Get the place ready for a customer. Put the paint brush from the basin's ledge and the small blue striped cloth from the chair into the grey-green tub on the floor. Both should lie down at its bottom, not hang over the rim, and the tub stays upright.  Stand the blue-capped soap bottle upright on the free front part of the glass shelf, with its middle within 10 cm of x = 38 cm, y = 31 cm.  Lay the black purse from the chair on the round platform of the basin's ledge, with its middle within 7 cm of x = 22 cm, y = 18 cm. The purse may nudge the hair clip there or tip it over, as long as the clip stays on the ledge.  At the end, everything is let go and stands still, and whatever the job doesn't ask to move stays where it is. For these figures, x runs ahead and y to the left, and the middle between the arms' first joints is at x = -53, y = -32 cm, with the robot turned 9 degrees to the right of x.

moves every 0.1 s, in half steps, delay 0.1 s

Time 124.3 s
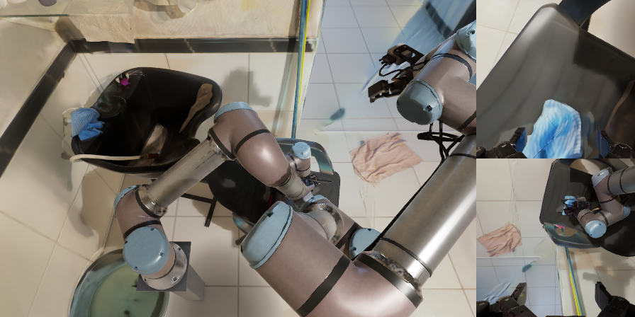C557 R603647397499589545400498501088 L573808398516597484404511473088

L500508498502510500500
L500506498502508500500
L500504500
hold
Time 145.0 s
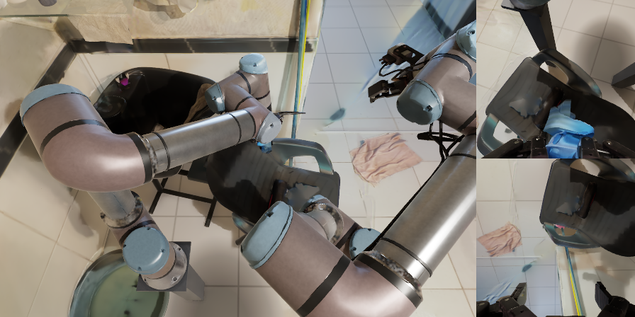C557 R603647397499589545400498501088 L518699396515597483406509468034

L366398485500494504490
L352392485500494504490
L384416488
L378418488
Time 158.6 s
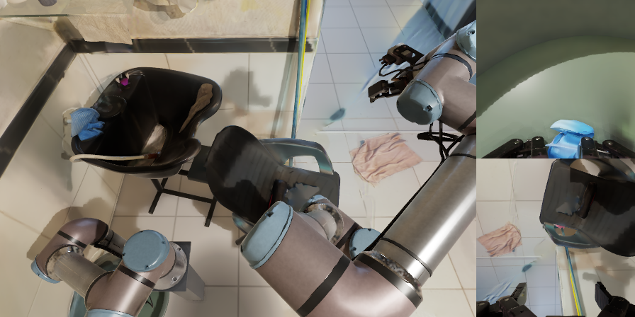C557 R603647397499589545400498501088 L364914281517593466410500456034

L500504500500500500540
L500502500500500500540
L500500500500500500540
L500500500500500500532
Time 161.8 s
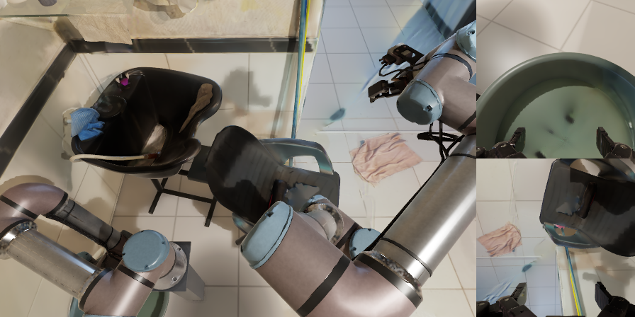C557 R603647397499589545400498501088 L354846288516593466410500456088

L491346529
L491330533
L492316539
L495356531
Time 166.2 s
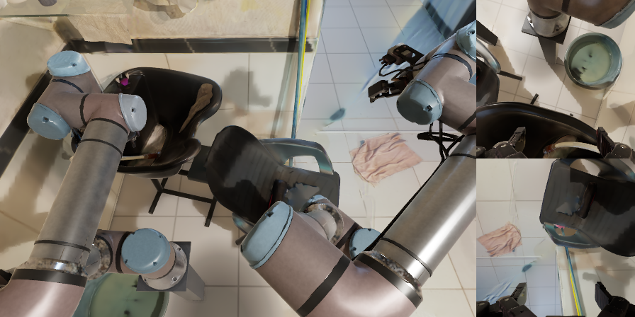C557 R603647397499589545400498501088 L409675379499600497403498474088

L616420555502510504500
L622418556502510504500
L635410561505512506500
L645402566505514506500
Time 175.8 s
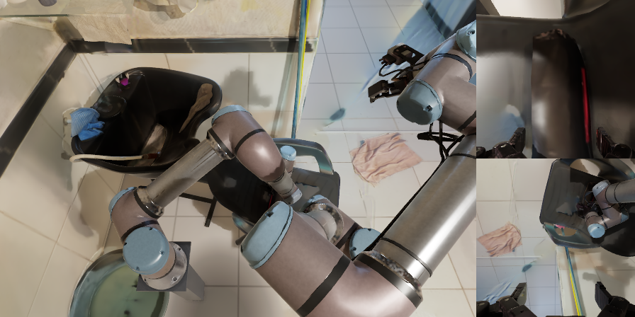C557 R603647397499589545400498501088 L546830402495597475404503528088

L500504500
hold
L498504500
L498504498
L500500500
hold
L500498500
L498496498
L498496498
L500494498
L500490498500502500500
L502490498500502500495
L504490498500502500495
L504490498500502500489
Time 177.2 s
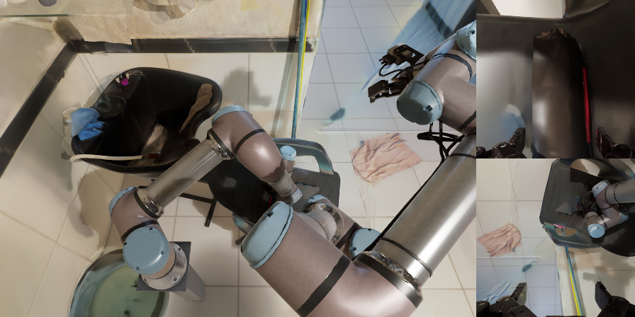C557 R603647397499589545400498501088 L547830402495597475404503528088

L504492498500502500489
L504494498500502500494
L502494498500502500495
L502496498
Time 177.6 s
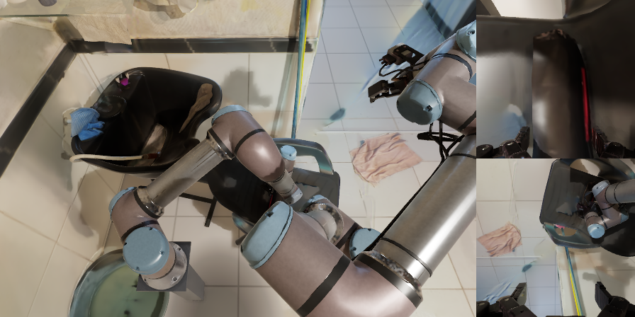C557 R603647397499589545400498501088 L547829402495597475404503529078

hold
hold
hold
hold
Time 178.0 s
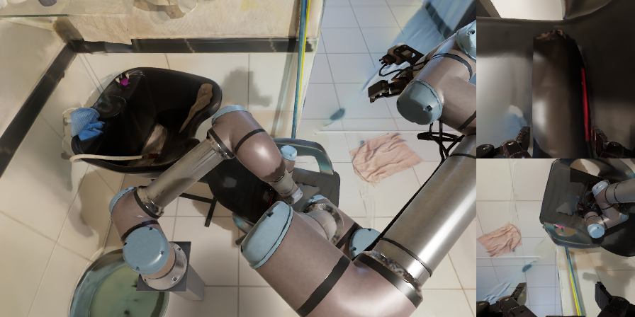C557 R603647397499589545400498501088 L547829402495597475404503529078

hold
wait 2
L500500500500500500460
L500500500500500500460
L500500500500500500460
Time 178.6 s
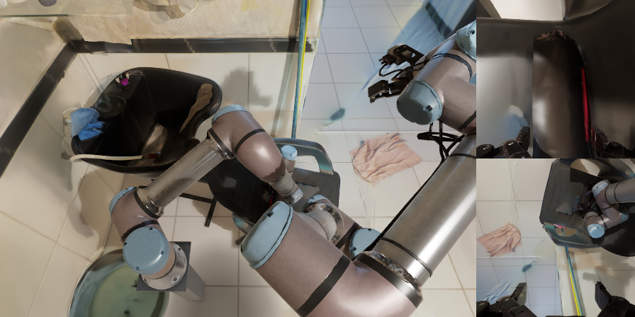C557 R603647397499589545400498501088 L547829402495597475405503530078

hold
L500500500500500500460
L500500500500500500460
L500500500500500500460
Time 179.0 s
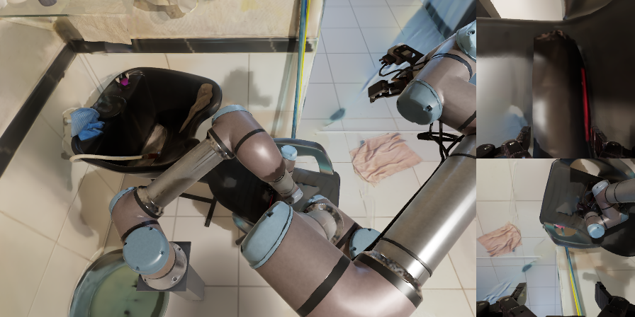C557 R603647397499589545400498501088 L547829402495597475405503530077

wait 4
L502462502
L506422501
L510376503
L512342503
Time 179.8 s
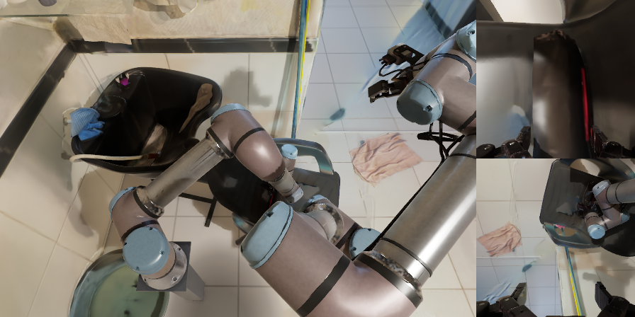C557 R603647397499589545400498501088 L548823402495597475405503530077

L506320501502508500490
L502358500502508500490
L496352500502514500490
L484346500500524500490
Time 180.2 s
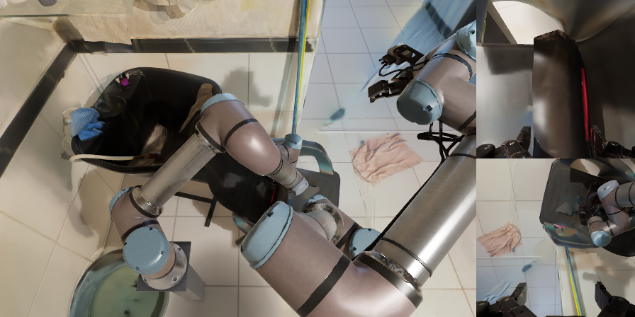C557 R603647397499589545400498501088 L549804403495597476405503532077

L474330501500534500490
L460318500502546502490
L466358499502538502490
L458358498502544502490
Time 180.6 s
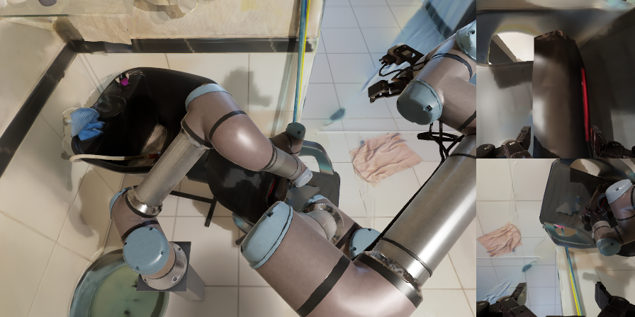C557 R603647397499589545400498501088 L546784403491597477411502545077

L452354499502548500490
L445338497502556500490
L440324498502562500490
L452364499500550500490
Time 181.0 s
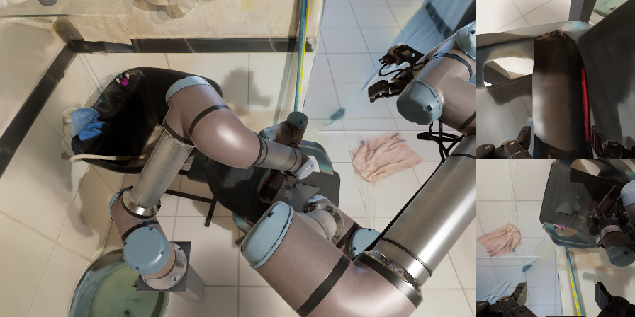C557 R603647397499589545400498501088 L540766403487597481422502563077

L450360499502550500490
L448356499502552500490
L442340500502558500490
L434328499502564500490
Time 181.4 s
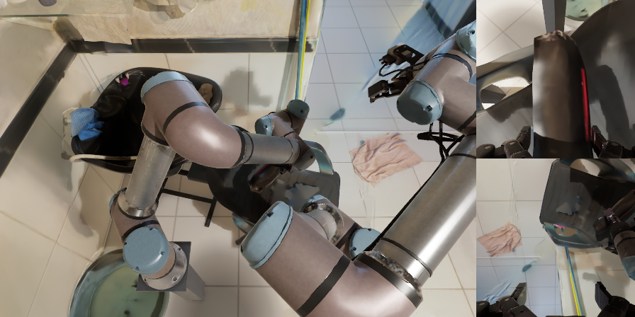C557 R603647397499589545400498501088 L534748403483597485438501578077

L446366499502550500490
L441364498502552500490
L431362497502552500490
L419350498502558500490
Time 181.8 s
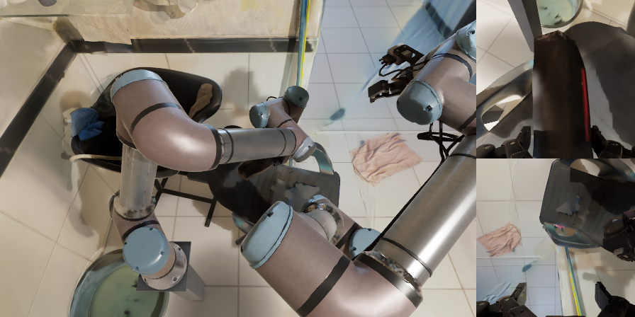C557 R603647397499589545400498501088 L527730403480597490457501590077

L401342496500562500490
L419378498500548500490
L409378497500550500490
L399380498500550500490
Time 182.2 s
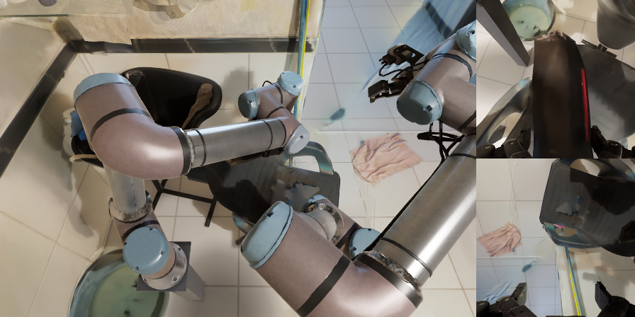C557 R603647397499589545400498501088 L517713402479598495480500598077

L385372497502554500490
L367370495502558500490
L393400497500546500490
L385402496500546502490
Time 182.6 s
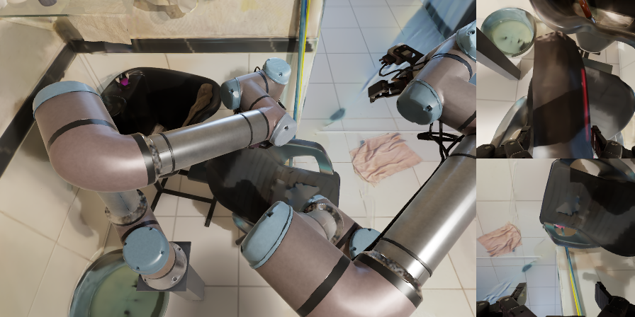C557 R603647397499589545400498501088 L503697402479598501502500600077

L377406494500546502490
L359400494500550500490
L345396494500552500490
L377422494500540500490
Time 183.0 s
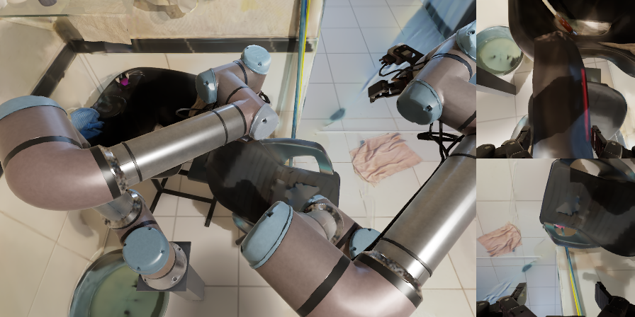C557 R603647397499589545400498501088 L488686401479598505522500598077

L371422495500540500490
L367420493500542500490
L353412493500546500490
L340404492500552502490
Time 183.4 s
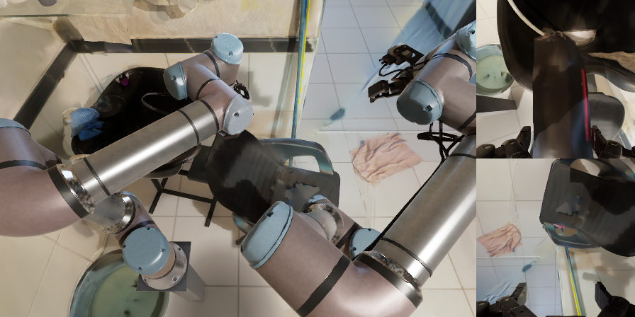C557 R603647397499589545400498501088 L472676401480598509539500592077

L375426493500540502490
L371424493500542502490
L407446495500528500490
L436460498500520500490
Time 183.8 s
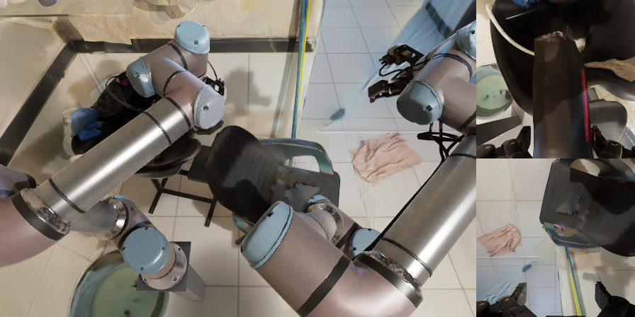C557 R603647397499589545400498501088 L456666400482598512555500583077

L462476500500512500490
L480486500
L490492501
L496496500
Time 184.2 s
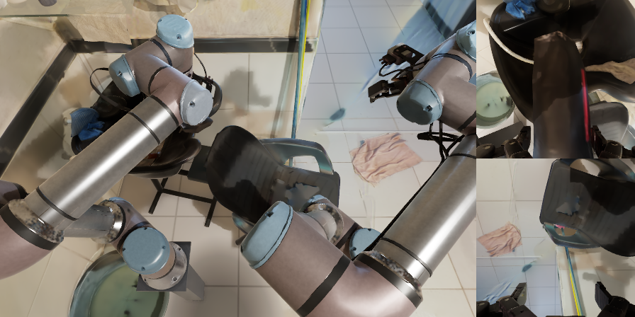C557 R603647397499589545400498501088 L451664400482598513559500581077

hold
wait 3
L499502510
L488510541
L469522588498498498490
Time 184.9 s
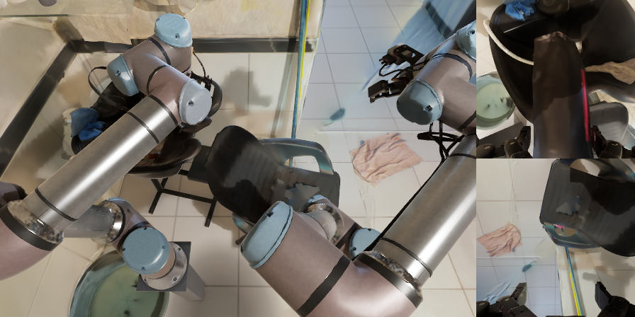C557 R603647397499589545400498501088 L451663400482598513559500580077

L438540641
L393562692
L338588731498500496490
L358576687
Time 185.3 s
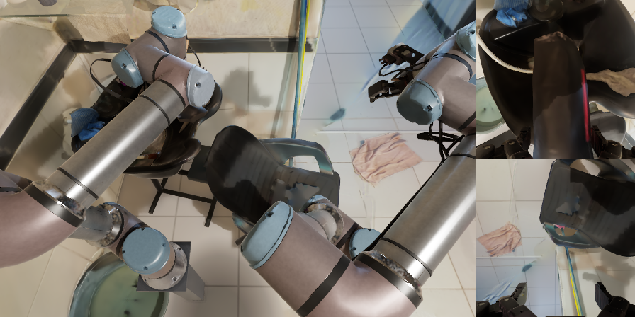C557 R603647397499589545400498501088 L443668418483598512559500581077

L307598696
L349576640
L294600649
L338578609
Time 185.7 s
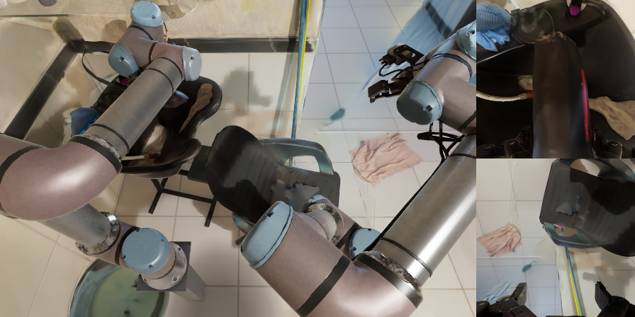C557 R603647397499589545400498501088 L422678440484598511559500581077

L281604617502502500490
L330582584
L281604582
L256616571502500502490
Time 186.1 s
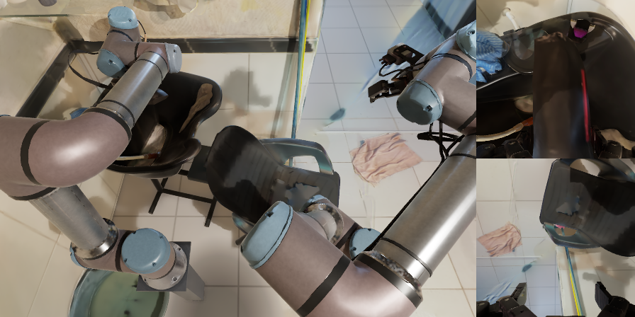C557 R603647397499589545400498501088 L399689453484598512559500580077

L300596552
L303594538
L345574522500500502490
L391554513
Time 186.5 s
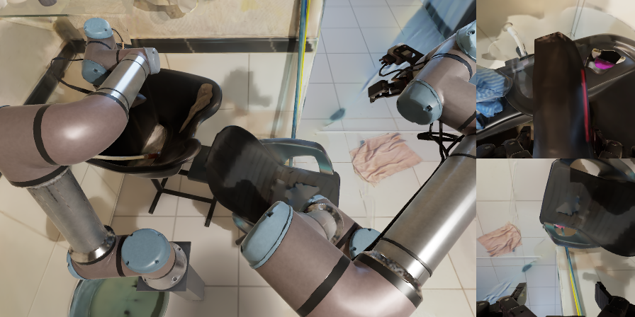C557 R603647397499589545400498501088 L374701459483598513559500581077

L432534507
L464520504
L484510502
L494506501
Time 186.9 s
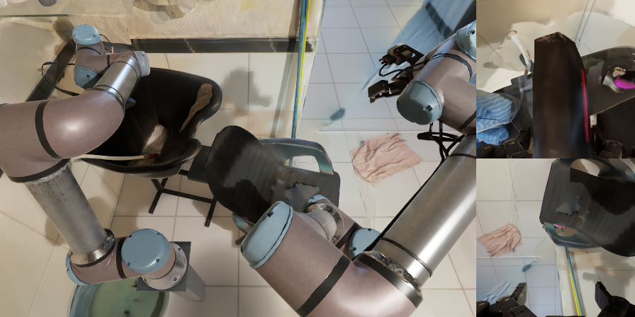C557 R603647397499589545400498501088 L366705460482598513559500581077

L498504500
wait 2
L498512502
L498524502
L496536502
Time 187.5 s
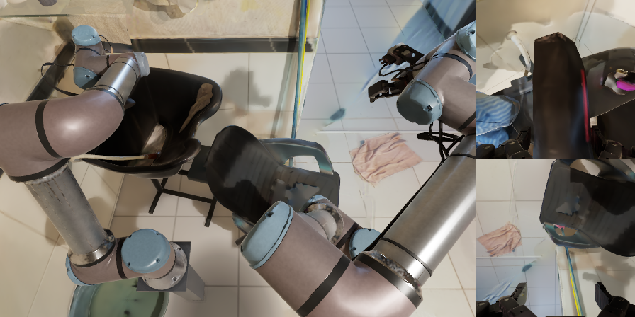C557 R603647397499589545400498501088 L365706461483598513559500580077

L494544503
L494548503
L492550503
L494540501
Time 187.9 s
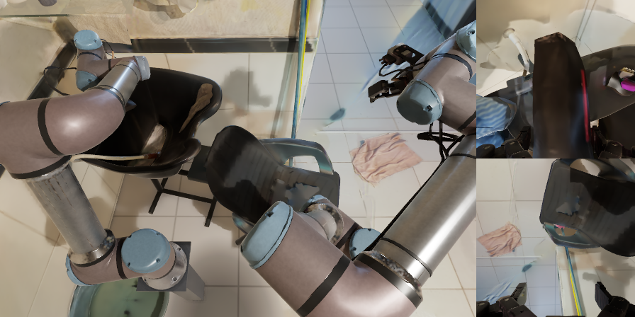C557 R603647397499589545400498501088 L365711461483598513559500580077

L496534500
L496530500
L498526500
L498524498
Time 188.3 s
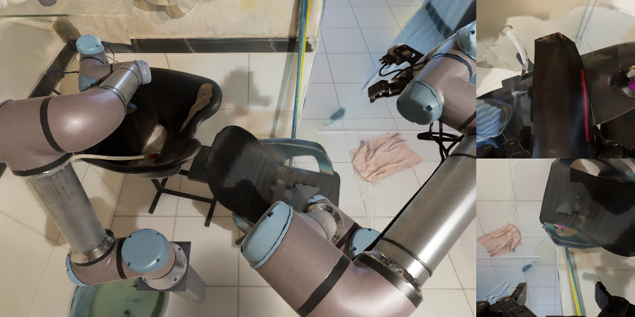C557 R603647397499589545400498501088 L364715462483598513559500580077

L498520498
L498516498
L500512498500500502514
L500508498500500502512
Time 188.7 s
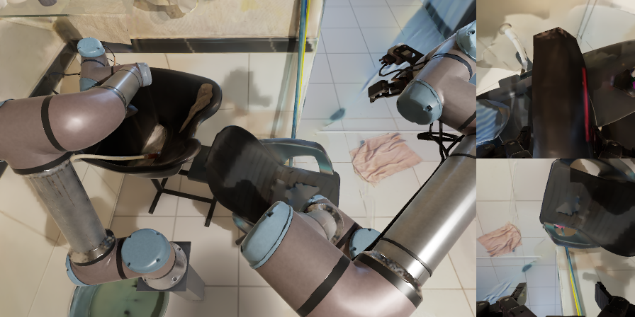C557 R603647397499589545400498501088 L364717462483598513559500580077

L500506498500500502512
L502504498500500500512
L502502498500500500510
hold
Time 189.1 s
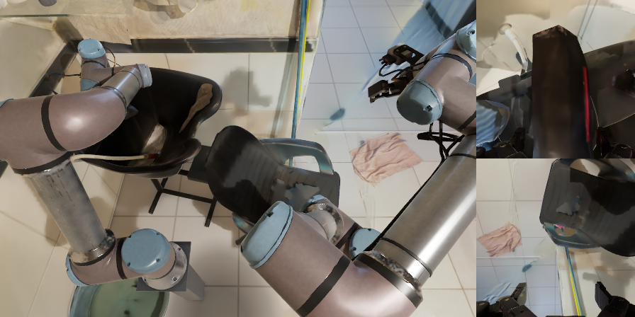C557 R603647397499589545400498501088 L363717462482597513559500580088

hold
hold
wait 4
L502460498
L505424493
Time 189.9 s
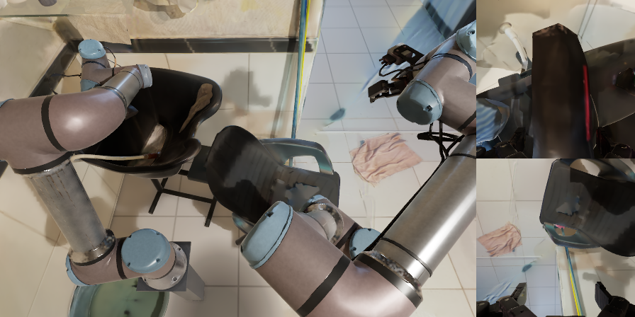C557 R603647397499589545400498501088 L364717461482598513559500580088

L518382478
L533354465
L554352438
L572356416
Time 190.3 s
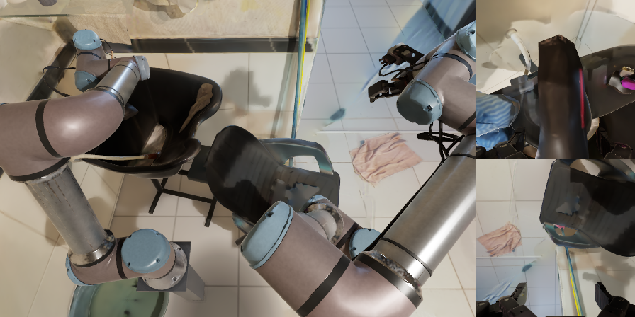C557 R603647397499589545400498501088 L366703458482598513559500580088

L559394428
L568406415
L575410406
L586404395
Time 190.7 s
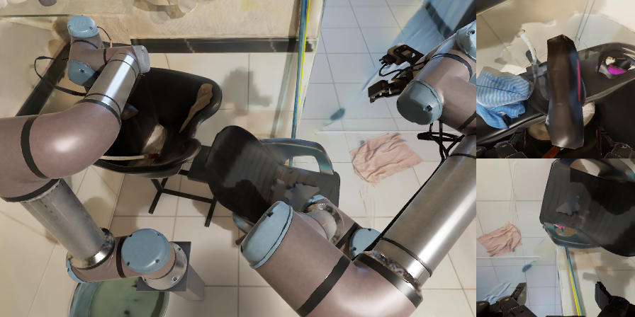C557 R603647397499589545400498501088 L375689449482598513559500580088

L595396384
L573420408
L575418406
L579416402
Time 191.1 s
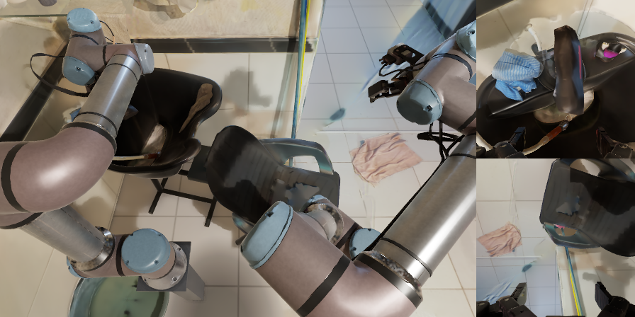C557 R603647397499589545400498501088 L385678436482598513559500580088

L563434423
L545452445
L525474467
L512488483
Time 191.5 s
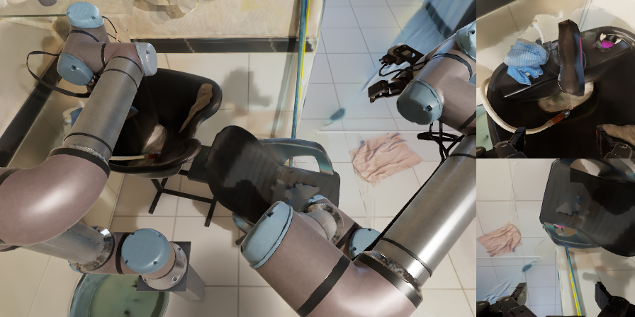C557 R603647397499589545400498501088 L392670428482598513559500580088

L505496491
hold
hold
hold
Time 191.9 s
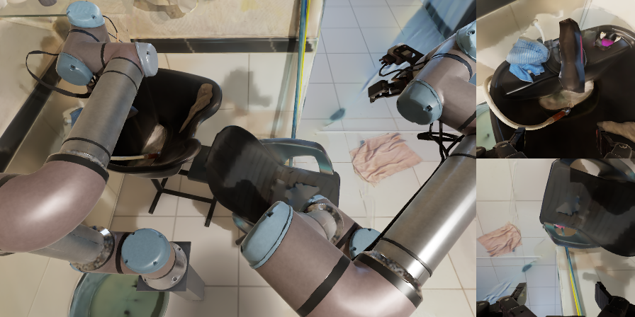C557 R603647397499589545400498501088 L393669426482598513559500580088

hold
hold
hold
hold
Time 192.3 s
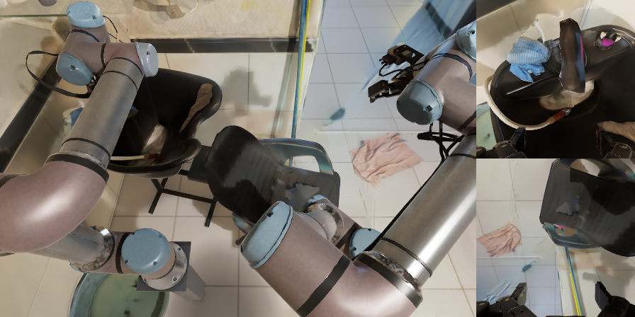C557 R603647397499589545400498501088 L393669426482598513559500580088

hold
hold
hold
hold
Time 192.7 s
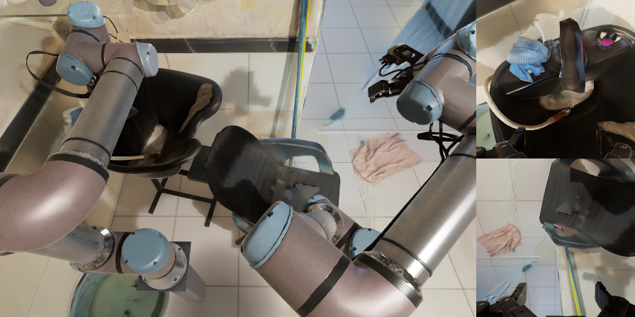C557 R603647397499589545400498501088 L393669427482598513559500580088

hold
hold
hold
hold
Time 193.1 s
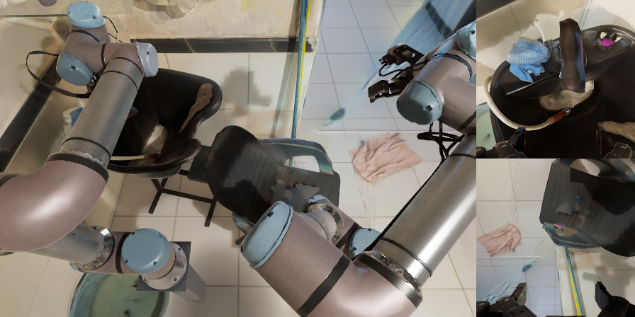C557 R603647397499589545400498501088 L393669427482598513559500580088

done
